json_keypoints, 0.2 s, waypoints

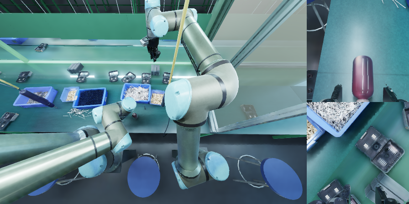R 697 13 269, 1 -1 -100, 80 60 0, 34. L 263 294 73, -2 53 -85, 100 2 -1, 54. Camera 75 4 756, 45 1 -89, 1 -100 0
{"right": {"points": [695.6, 13.6, 388.5, 675.1, -3.4, 268.5, 717.9, 29.1, 268.6]}, "left": {"points": [265.9, 230.3, 174.6, 300.3, 294.6, 72.3, 226.4, 293.0, 73.2]}}

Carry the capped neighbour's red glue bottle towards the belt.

{"right": {"points": [696.8, 13.7, 389.5, 675.3, -3.3, 269.6, 718.3, 29.0, 269.4]}, "left": {"points": [263.3, 227.8, 168.6, 298.6, 297.8, 70.5, 224.5, 296.0, 70.5]}}
